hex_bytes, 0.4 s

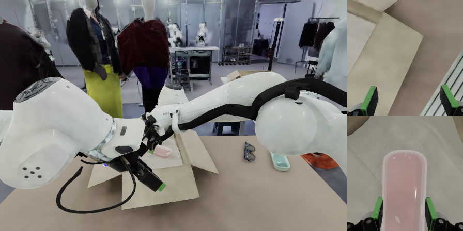R -102 527 755, -30 94 18, 53 0 85, 60. L -64 368 391, 44 84 32, 59 0 -81, 83. Camera 558, -1 43 90, 100 3 0

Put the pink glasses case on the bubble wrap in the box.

7FF7FF7FA80080080018C800800800800800800000
